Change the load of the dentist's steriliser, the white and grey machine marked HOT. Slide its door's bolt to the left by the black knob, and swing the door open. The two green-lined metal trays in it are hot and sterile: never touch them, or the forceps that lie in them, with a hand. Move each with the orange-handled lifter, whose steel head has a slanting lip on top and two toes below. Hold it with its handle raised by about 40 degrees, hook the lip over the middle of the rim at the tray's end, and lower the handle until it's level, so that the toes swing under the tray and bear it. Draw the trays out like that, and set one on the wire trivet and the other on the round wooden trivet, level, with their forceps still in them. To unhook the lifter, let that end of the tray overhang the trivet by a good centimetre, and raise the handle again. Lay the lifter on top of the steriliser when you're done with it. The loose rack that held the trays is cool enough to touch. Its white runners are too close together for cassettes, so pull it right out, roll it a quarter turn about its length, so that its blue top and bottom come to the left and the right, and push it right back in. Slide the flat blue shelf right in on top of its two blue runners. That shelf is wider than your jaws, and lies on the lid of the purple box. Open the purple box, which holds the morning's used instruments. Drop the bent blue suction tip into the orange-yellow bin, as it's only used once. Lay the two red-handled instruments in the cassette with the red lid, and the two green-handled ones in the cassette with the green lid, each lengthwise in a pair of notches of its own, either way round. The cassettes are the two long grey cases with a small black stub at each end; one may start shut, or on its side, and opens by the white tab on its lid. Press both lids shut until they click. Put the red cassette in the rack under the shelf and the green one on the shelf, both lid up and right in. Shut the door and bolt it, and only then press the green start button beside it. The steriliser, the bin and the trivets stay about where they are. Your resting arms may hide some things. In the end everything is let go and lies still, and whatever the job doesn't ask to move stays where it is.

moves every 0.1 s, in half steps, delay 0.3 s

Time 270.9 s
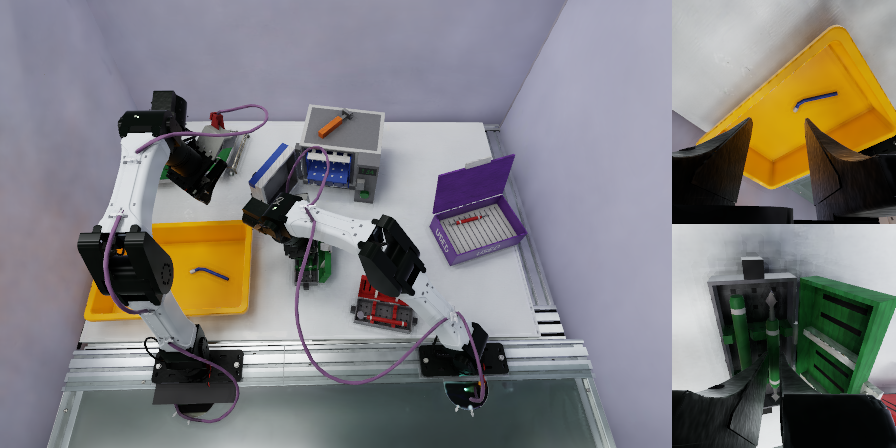C561 R487732360522591535597475503010 L425689378518595524578501438050

R500502500499502502509
R500502500499502502507
R496494500
R496494500
R497494498
R497494498
R493476500501498506500
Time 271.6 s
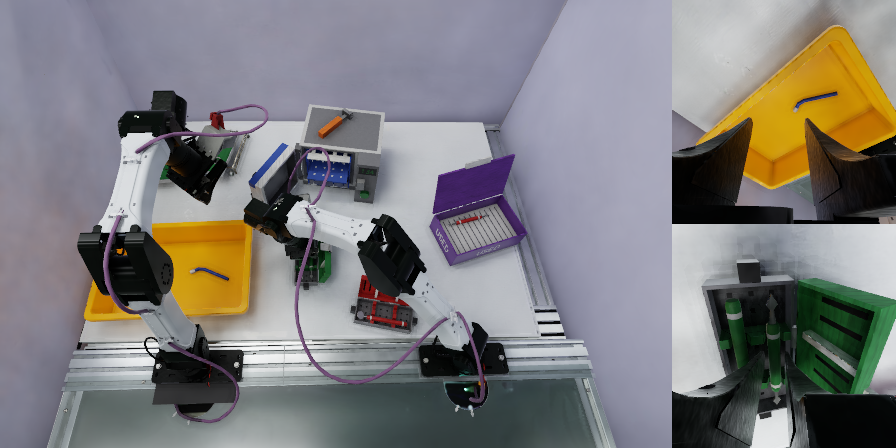C561 R487733361523591534597475501018 L425689378518595524578501438050

R492456502505498510500
R491422504510498518500
R487388506515498526500
R491358506519500530500
R495346504519502533500
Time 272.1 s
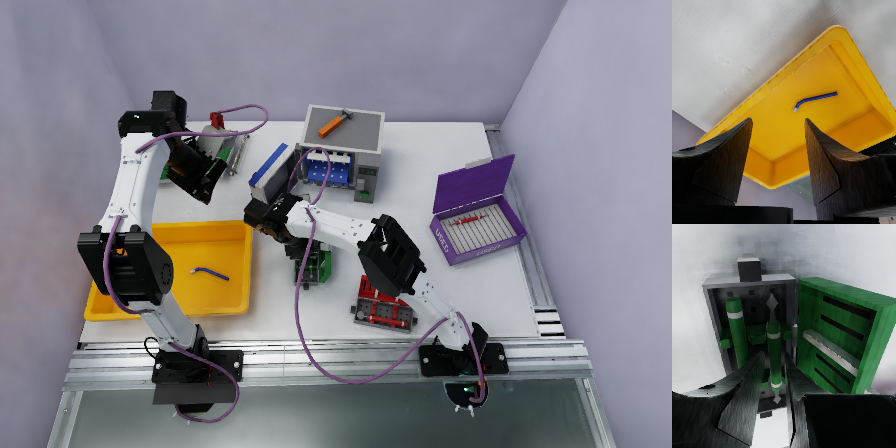C561 R487733361522591534597476501018 L425689378518595524578501438050

R520370503516510531500
R542398500511516528500
R585430503503528525500
R610448509500538526500
R636462516499544528500
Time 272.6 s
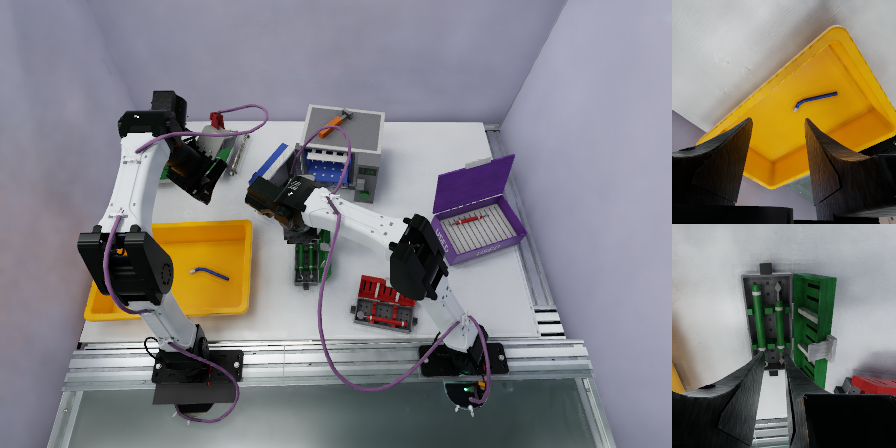C561 R487709361506590543600494497018 L425689378518595524578501438050

R648466519501546529500
R655476523503544530500
R656484529505544529500
R655496535506542528500
R653506538508538526500
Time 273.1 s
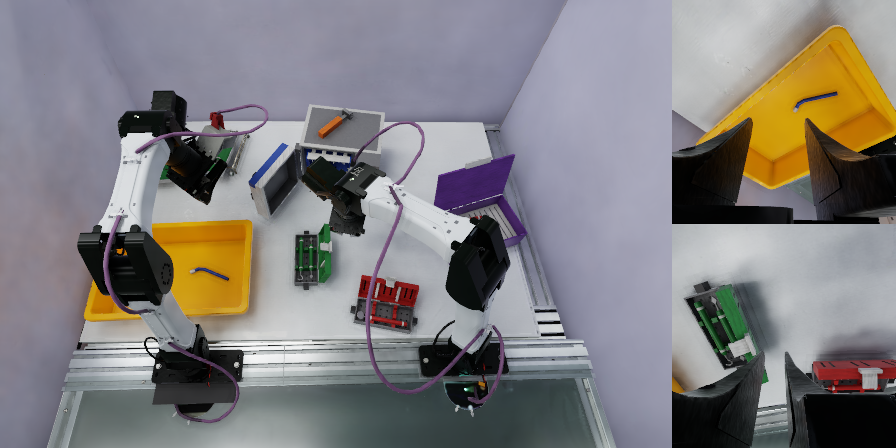C561 R517703363508592538595505468018 L425689378518595524578501438050

R651512544510536525500
R651516549513534525500
R650518558516536524504
R650518565520536522500
R650520569522540521500
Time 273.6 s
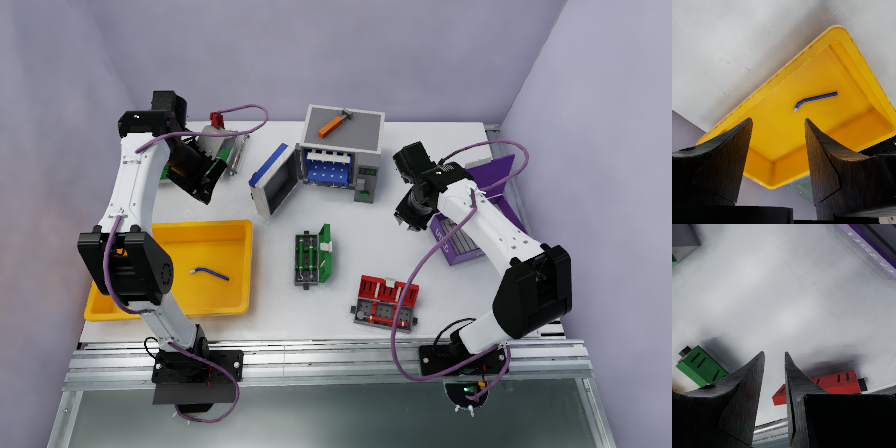C561 R550705369509593536577517439018 L425689378518595524578501438050

R651524572525544520500
R633528571523544516500
R617536565519544514500
R577534550513532510500
R555528536509524508500
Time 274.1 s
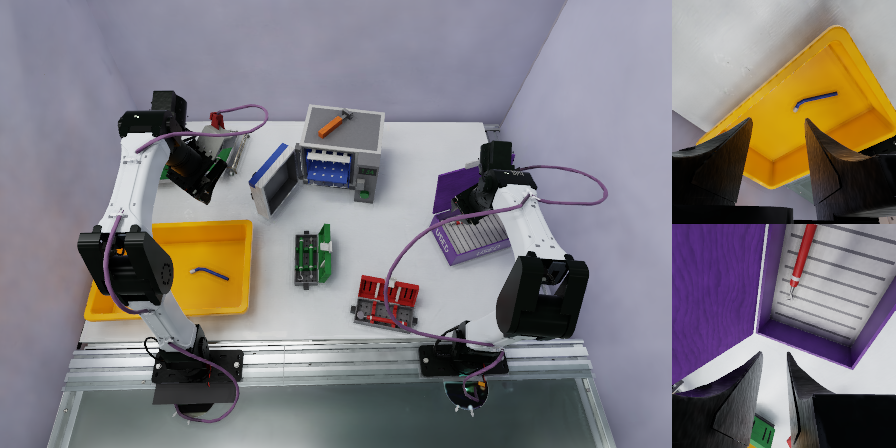C561 R584709378512591540546531417021 L425689378518595524578501438050

R526516526507512504500
R512508519507506504500
R503502518506500501500
R499500516506498501500
R500500514
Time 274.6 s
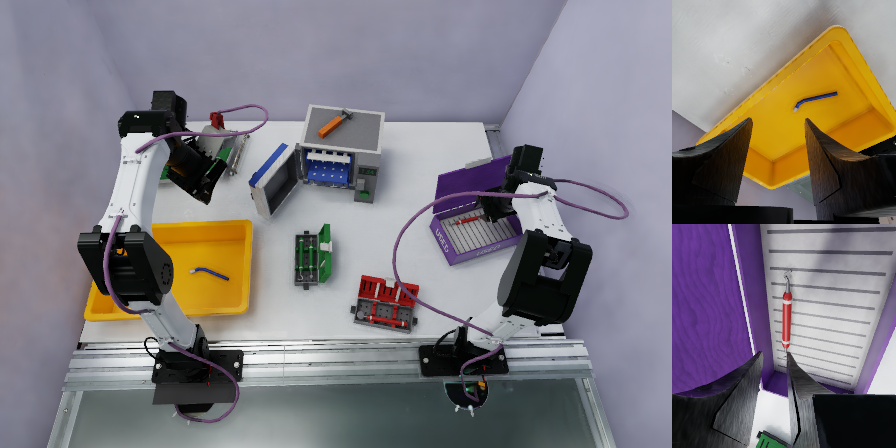C561 R598715383516590540526535410021 L425689378518595524578501438050

R500502514
R502502513
R502500508
R502500504
hold
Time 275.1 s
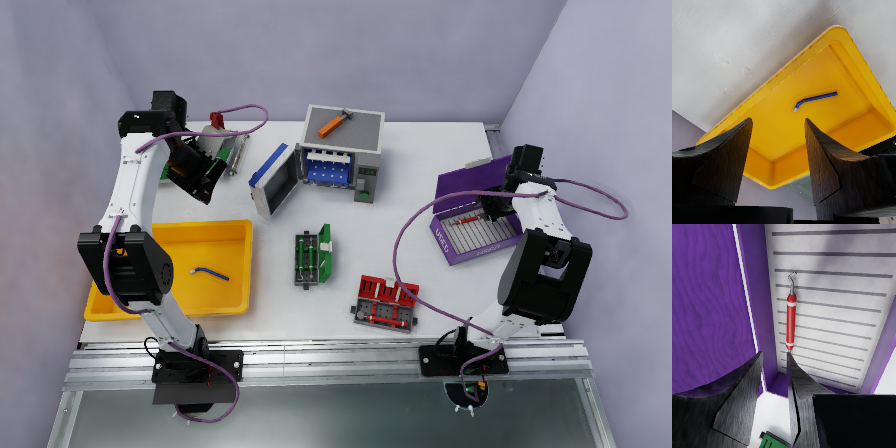C561 R598715384515590541526537411021 L425689378518595524578501438050

hold
hold
hold
R503508499499502494500
R506516501496506491500
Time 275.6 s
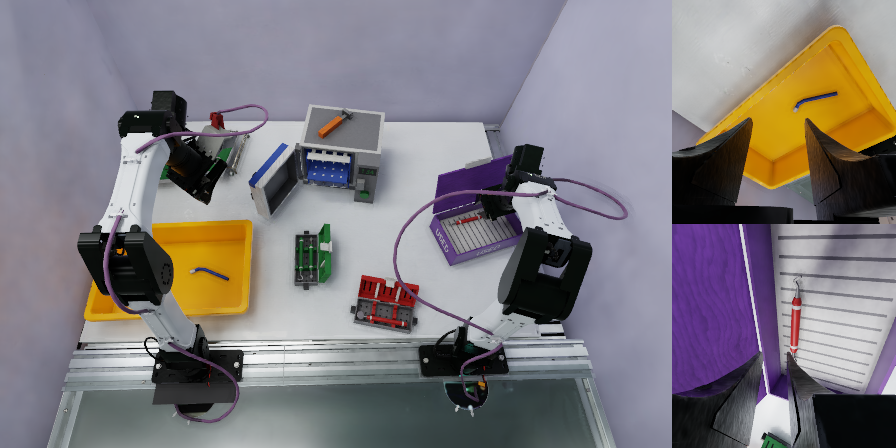C561 R599715386515589543526538411021 L425689378518595524578501438050

R508528505495510485500
R508540505494512480500
R502548504491512480500
R498548503491512480500
R497540501492508486500
R495534497493506489500
R497522493494506491500
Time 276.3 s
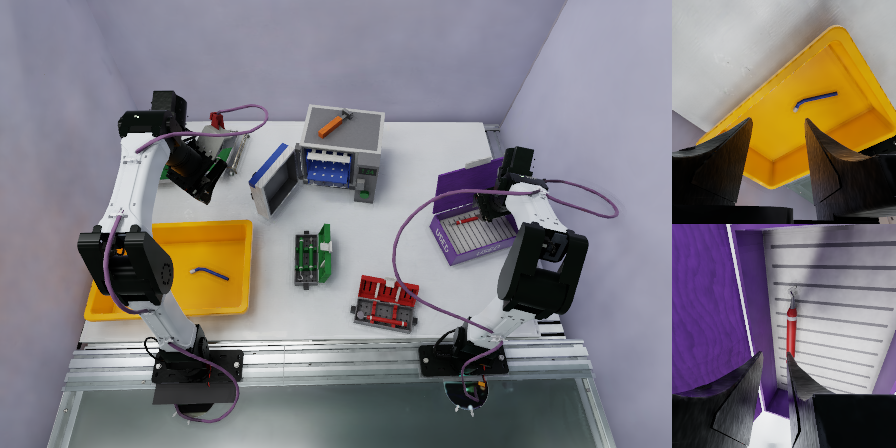C561 R599721387522589539526534409021 L425689378518595524578501438050

R499514494495504492500
R500508496497504493500
R501508494496504495500
R501508494496504495500
R501508494496504495500
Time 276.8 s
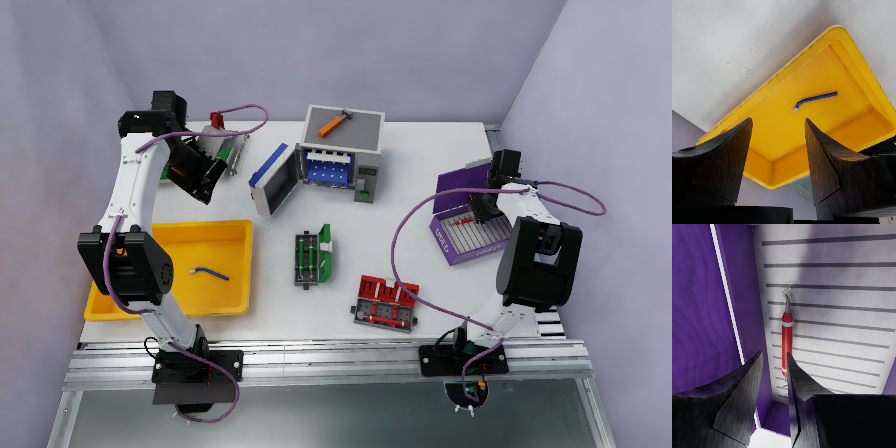C561 R598724387525589537526531409021 L425689378518595524578501438050

R500508493
R500506493
R500504496
hold
hold
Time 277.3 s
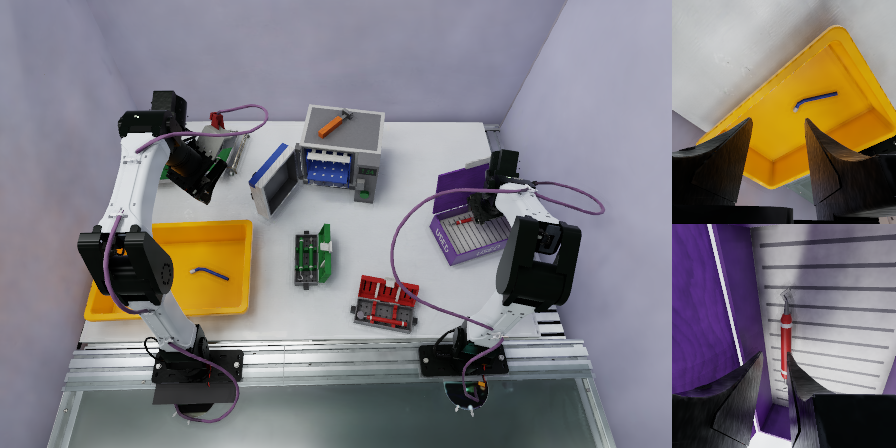C561 R598725387527589536525530408021 L425689378518595524578501438050

hold
R498504499
R499510497496500502500
R498518496493500503500
R499524494493500503500
R498522496493500503500
R498516496
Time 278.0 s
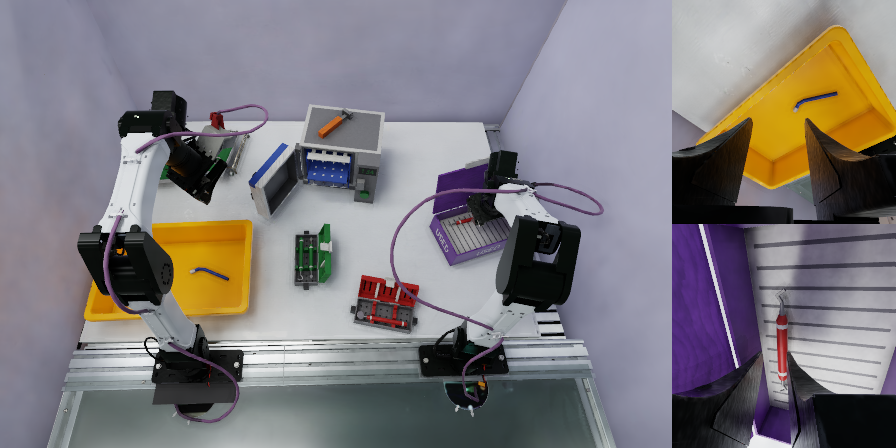C561 R598726386528589535525528407021 L425689378518595524578501438050

R498510499
R498504499
R498504499
R498504499
R498504499
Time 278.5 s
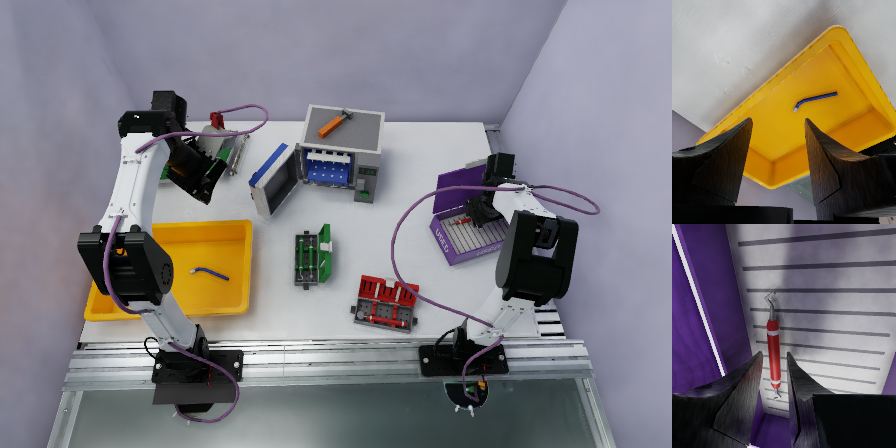C561 R598729385527591532524525406021 L425689378518595524578501438050

R498504499
R498504499
R498504499
R498504499
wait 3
R498504499
R498504499499498502479
R498504499499498502479
R497504501499498502488
R497502501499498502491
R497502501499498502491
R497502501499498502491
hold
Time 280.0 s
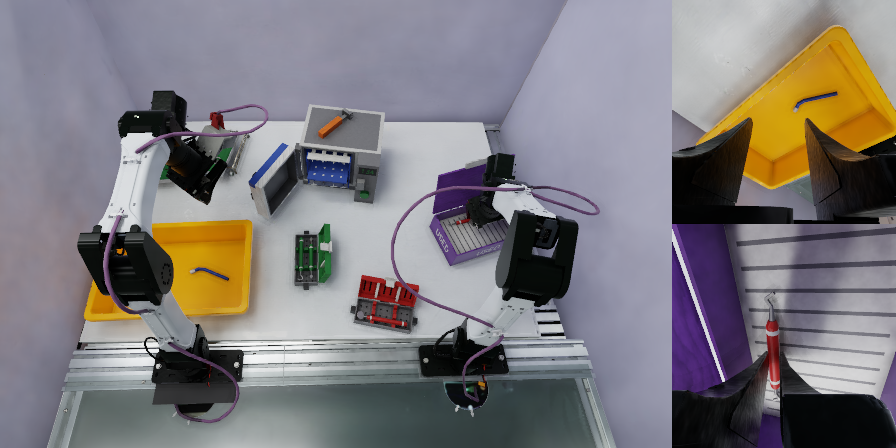C561 R598729385527591532524525406010 L425689378518595524578501438050

hold
R499484502504500500491
R500466504510500499491
R499432506519498495491
R498400511529498495491
R492370505536492492491
R486354500538488488491
R459374472525468487491
R432400446509450482491
R400424415498426477491
R380438393489410472491
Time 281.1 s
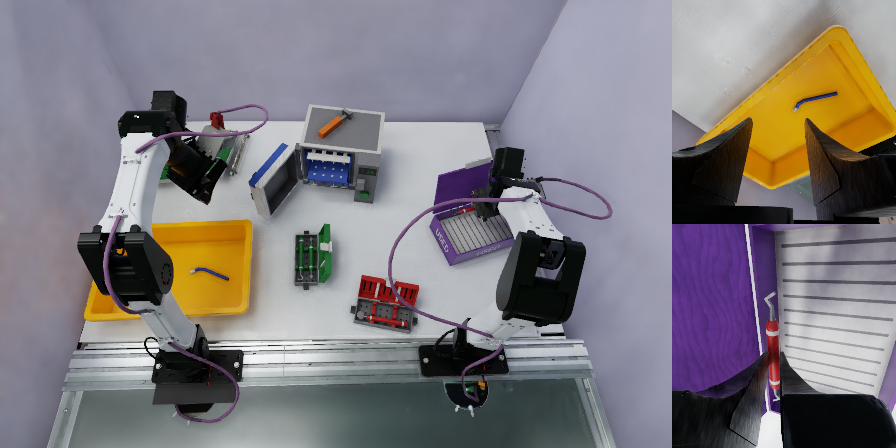C561 R596712387529583548529541413010 L425689378518595524578501438050

R372444376491398469491
R373446372494392464491
R381460370500388462491
R387470371504386460491
R399486378509386459491
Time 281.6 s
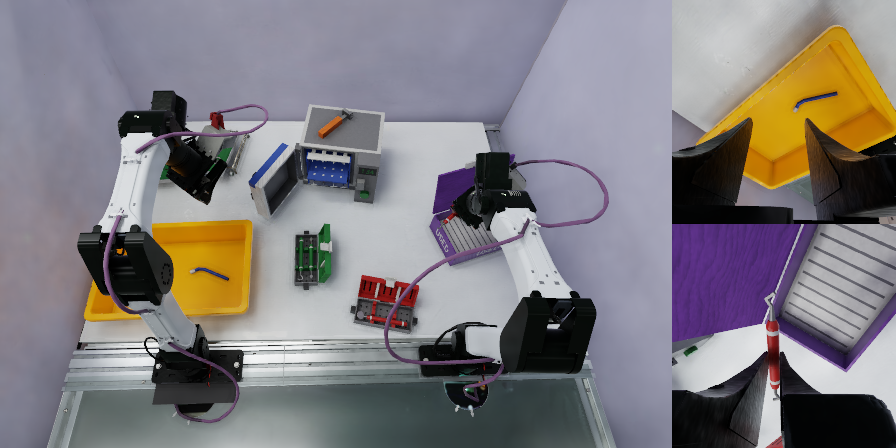C561 R576701373513581558569534437010 L425689378518595524578501438050

R405494387514386459491
R413506397521386462491
R419510407527386465491
R423518419534386467491
R422518433538386472491
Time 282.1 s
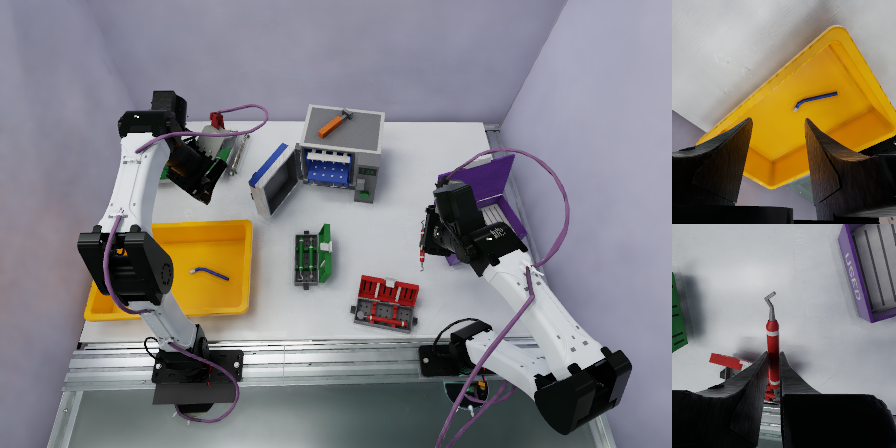C561 R551697350484578560598517504010 L425689378518595524578501438050

R419520448544386478491
R417518456547386485491
R424518467545398492491
R429514475540410499491
R450508486529438502491
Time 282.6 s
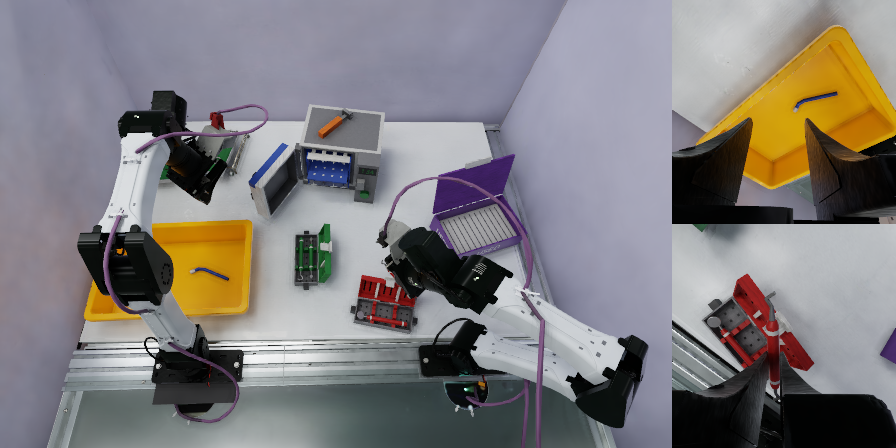C561 R534707330456578545564491577010 L425689378518595524578501438050

R466506491521458504491
R478494498515476507491
R483488501510486506491
R483482504508492510491
R485478505508494510491
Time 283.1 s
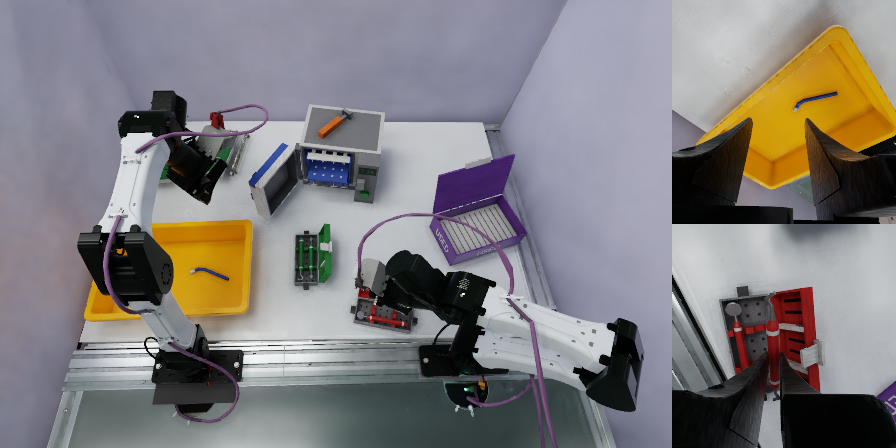C561 R528714325446576535530479593010 L425689378518595524578501438050

R485478505507494511491
R486480503506496509491
R488482504506496509491
R491484504505498508491
R493488503504498505491
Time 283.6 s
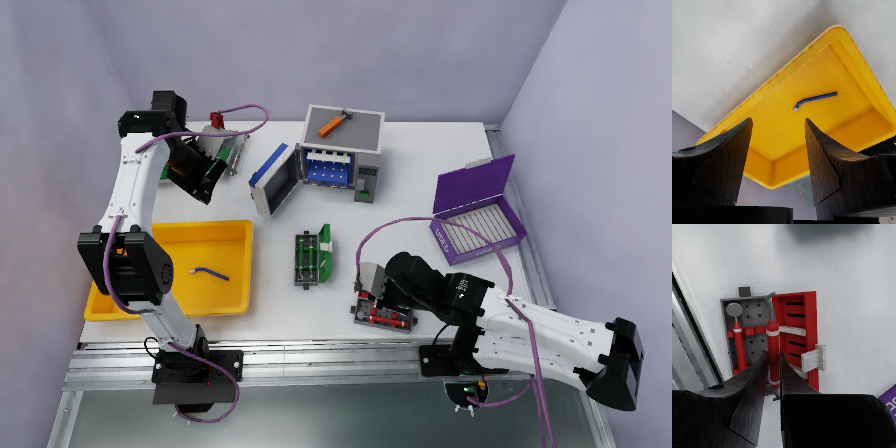C561 R528714325444576534526477594010 L425689378518595524578501438050

R497492501
hold
hold
hold
R501506498498502496491
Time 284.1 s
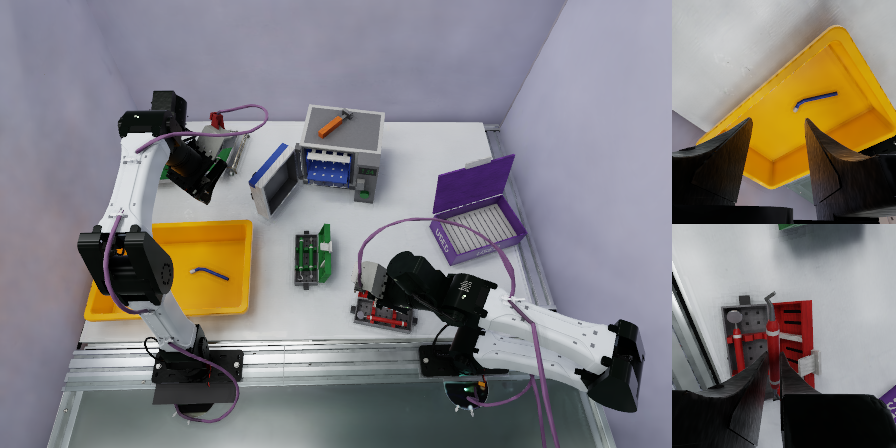C561 R526712326441573535526476594010 L425689378518595524578501438050

R503512499495502492491
R504528498491502488491
R507540497488502481491
R509556496484502473491
R510566495481502470491
R511566493481502470491
R510562492483502471491
R509548494486502477491
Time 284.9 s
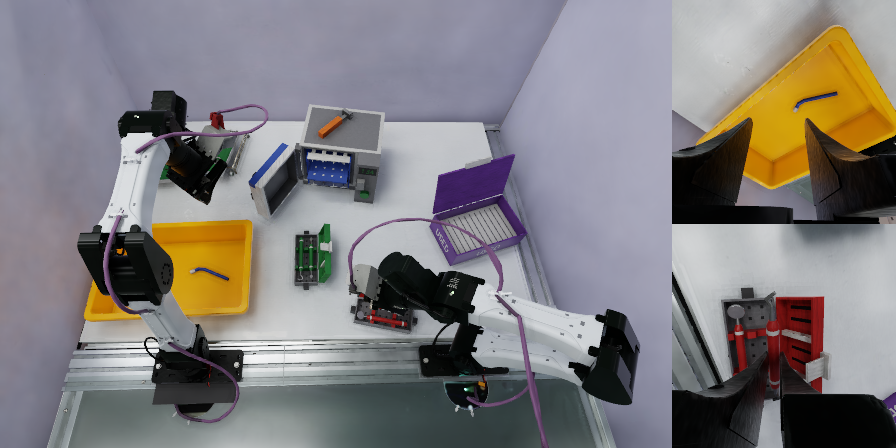C561 R527718325449580530523479595010 L425689378518595524578501438050

R509540494488502481491
R508528495491504485491
R507520497493504489491
R504510498495504492491
hold
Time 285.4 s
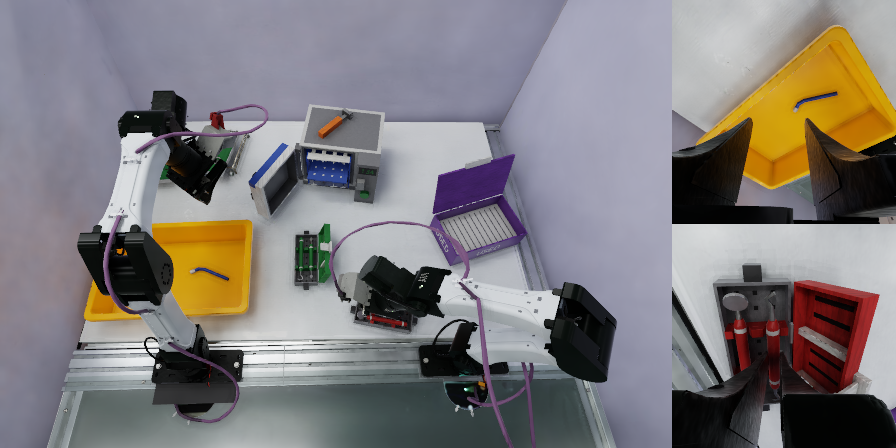C561 R530731323466592521519485597010 L425689378518595524578501438050

hold
hold
R499498502498504499514
R500498500498504499508
R503500499498504499507
R506500499
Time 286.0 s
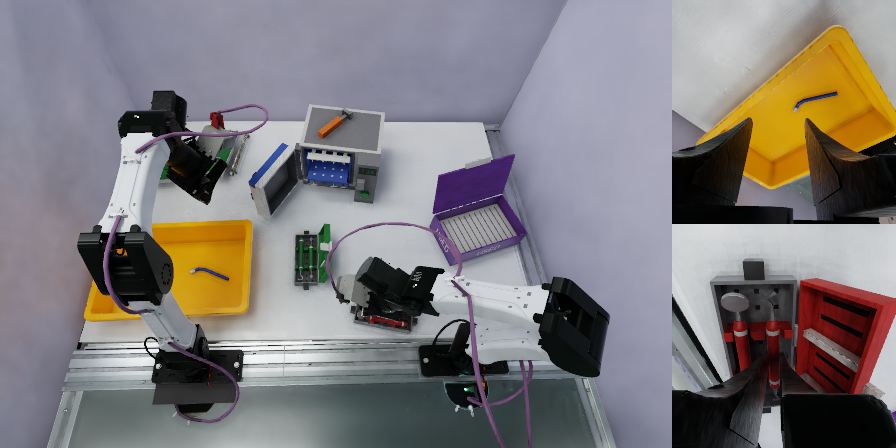C561 R530732323468593519518486597010 L425689378518595524578501438050

R506502499
R506502499
R506502499
R517488499500500488500
R530474497499502478500
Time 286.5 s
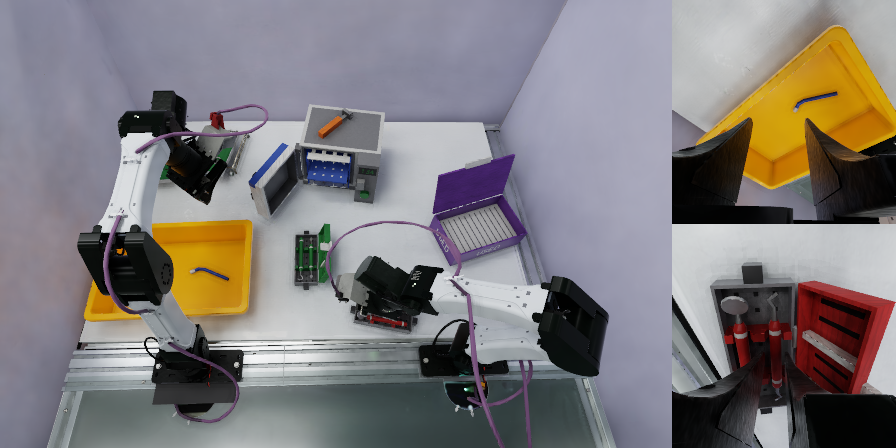C561 R529732323468593519520487597018 L425689378518595524578501438050

R543446496501502468500
R555428492503504457500
R546418498506512459500 L513504498499504502500
R533416504512520462500 L526508495501508503500
R500428519521546478500 L558516489499520506500
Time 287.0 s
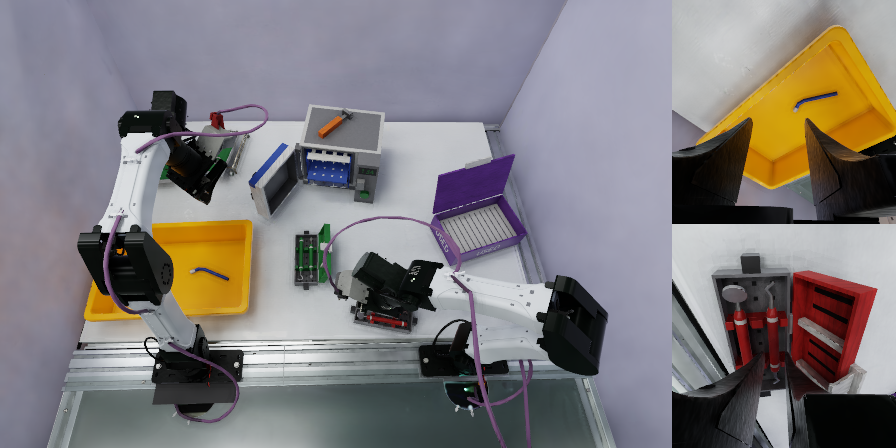C561 R531726323474595519520486597018 L425689378518595524578501438050

R471440527532566489500 L585522484499528509500
R443456535546590505510 L619524475500538512500
R424462540558604517510 L636526471502544513500
R407476544566608534513 L648528462500548514500
R395482548574606548506 L652530460500548514500
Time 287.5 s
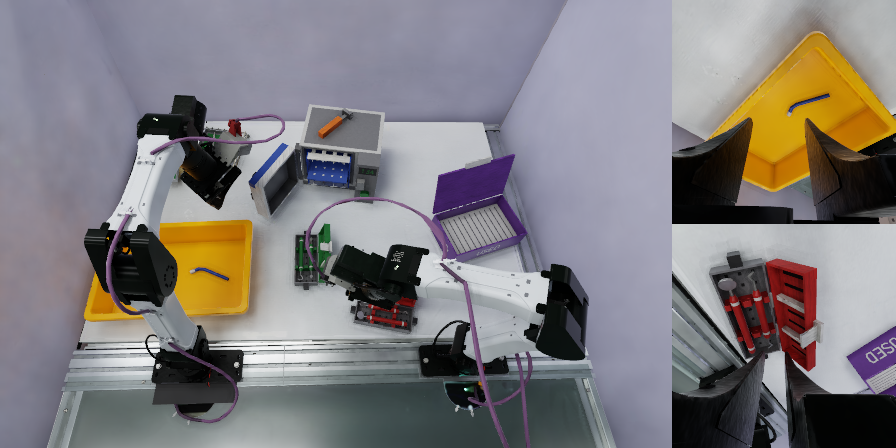C561 R526710325489594532534474590019 L434693376519596519571500430050

R391498547577598562510 L652534460498548515500
R382506549580590576506 L652546460495548516500
R382516549580578587506 L647550464491548518500
R381520548579568593500 L646542466494548517500
R398524543568552587500 L628530469496544514500
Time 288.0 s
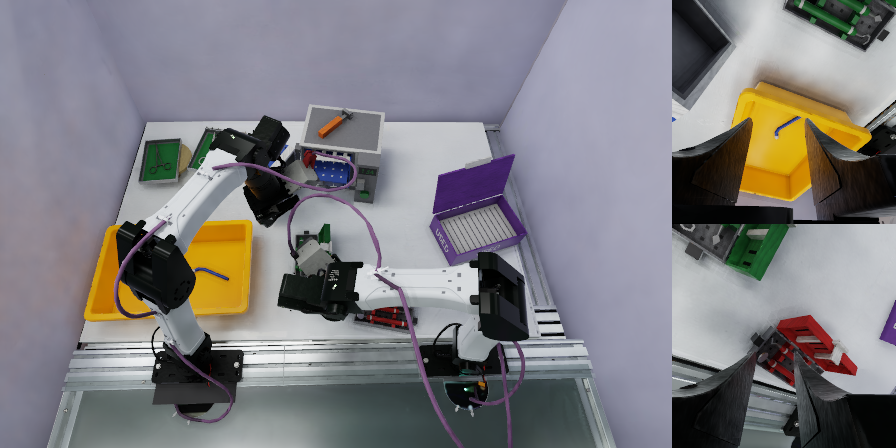C561 R505710329500577564580461546036 L466698366518598510540502408050

R414526536560538577500 L607526468497538512500
R449524525544524551500 L575520478498528511500
R481526516534514526500 L556516490499522509500
R504518512524508508500 L526510500500512507500
R514510511519504500500 L509504501501508506500
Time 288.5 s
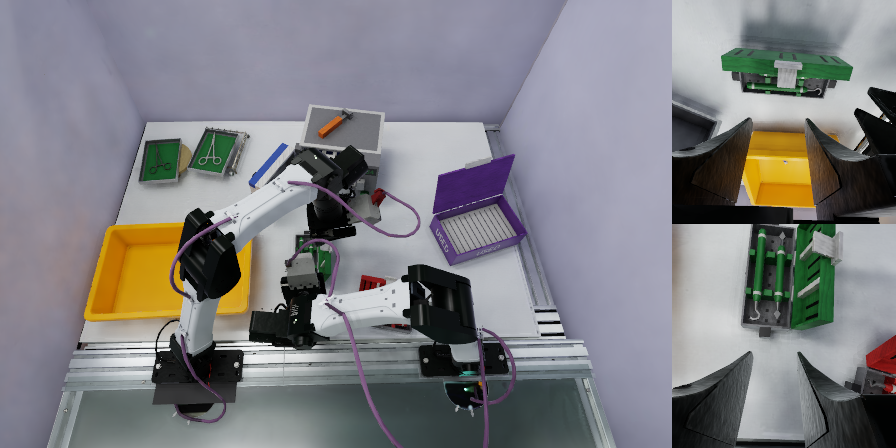C561 R484720333497548588600497505040 L497706358514599501508500400050

R517500511515502498500 L497502498500506507500
R517496511515502495500 L496500500501506506500
R517496511513502494500 L496500500501506506500
R520494510513502494500 L497500501501506506500
R518496509511500493500 L497500501501504506500
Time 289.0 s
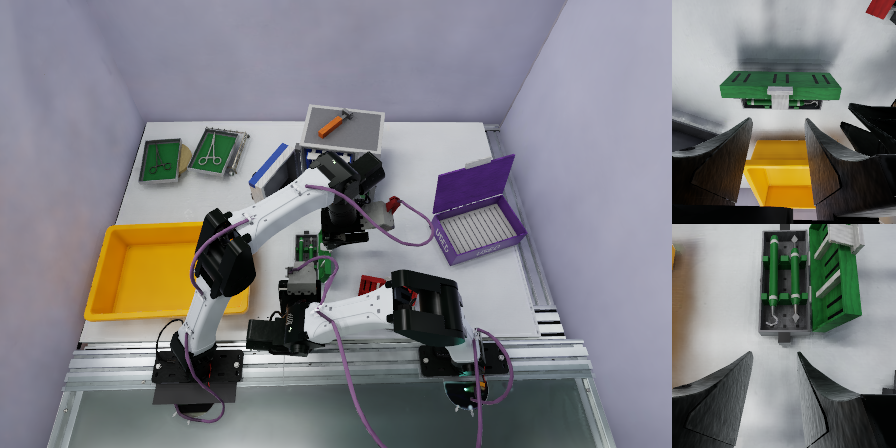C561 R482723334497544590600503502040 L501707358513599500505499400050

R513498506509500494500
R505494503 L498504499
R499494502 L498504499
hold
hold
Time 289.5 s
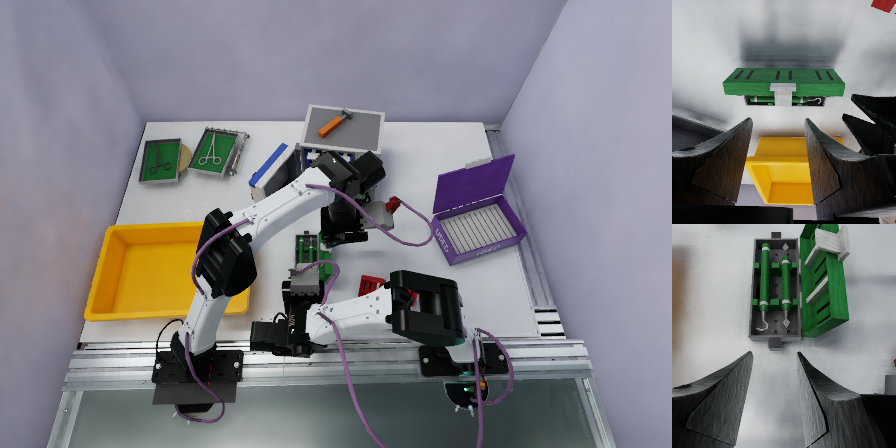C561 R485723335499539592600500501040 L500707359511599501503501400050

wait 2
R493508503499498502500 L506508501502500497500
R489514507498498503500 L511516502
R484528514499498506500 L513526501502500497500
R482540522 L516536501503500495500
R488552523 L509540496499500497500
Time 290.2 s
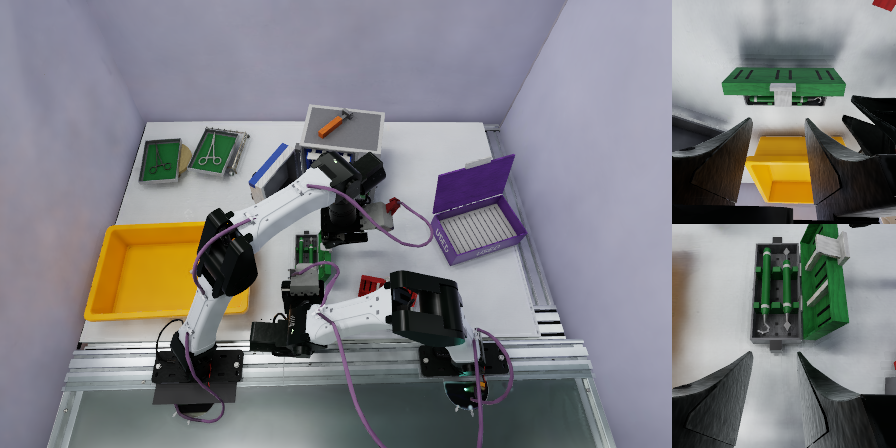C561 R484723335498538593600501502040 L501708359510599501503501400050

R496558526 L501536494497498501500
R510554522499502494500 L500520496
R513546517497502493500 L501514498
R510532511496500495500 L499512497
R508522510 L500512496
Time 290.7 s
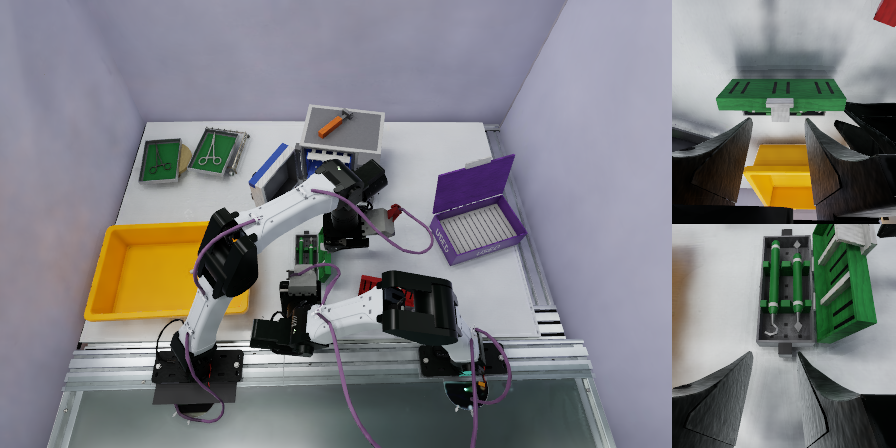C561 R482728338496537593600503503040 L501712358510600501502501400050

R505518508 L500512496
R503514507 L500512496
R504514505 L499510497
R506514506 L501504498
R507514504
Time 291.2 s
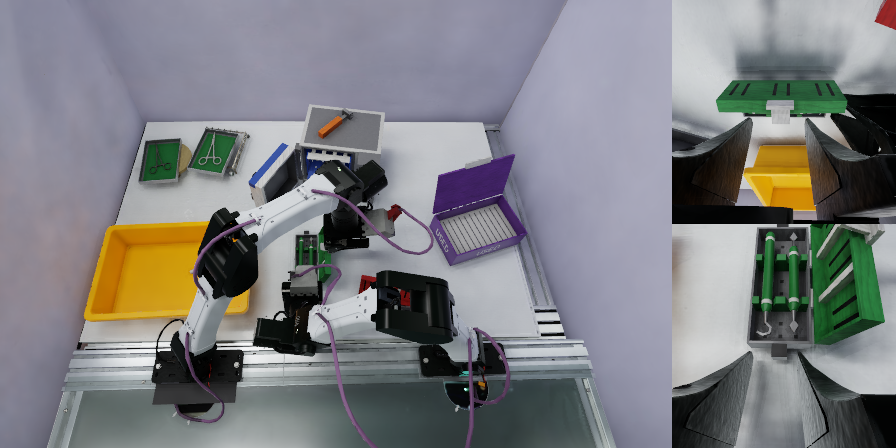C561 R483731339496537593600501503040 L502713358510600501502500400050

R503514502
R501512498
R499508494
R499504497
hold
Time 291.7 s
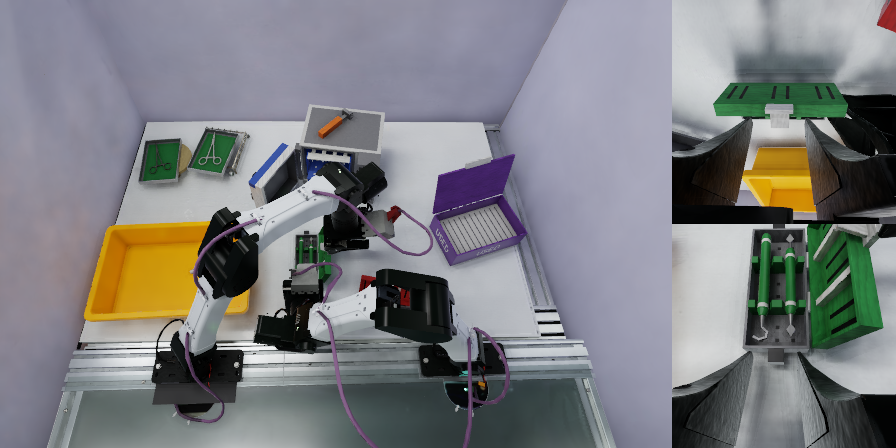C561 R484732340498537593600501502040 L502714358510600501502500400050

hold
hold
hold
R500498500502500501460
R500498500502500501460
